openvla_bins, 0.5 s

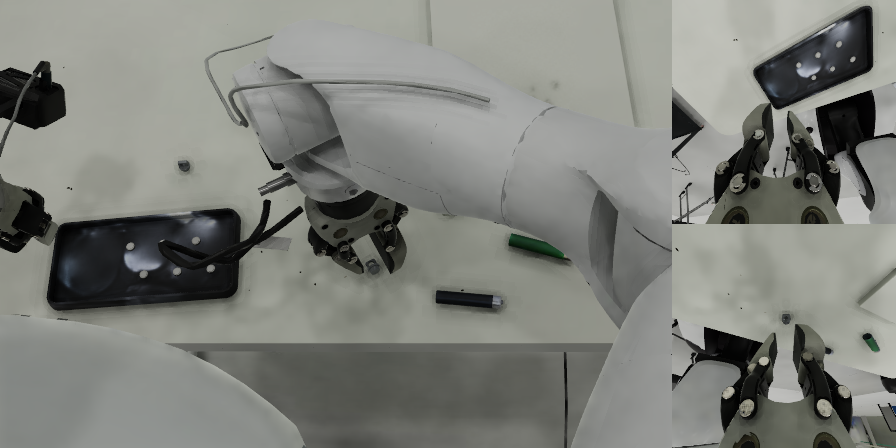R 32 32 915, 21 54 82, 90 -44 6, 21. L -284 5 912, 24 30 92, 89 31 -33, 18. Camera 860, -17 -46 -87

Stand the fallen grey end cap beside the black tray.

129 130 132 88 147 127 43 128 128 128 128 128 128 36
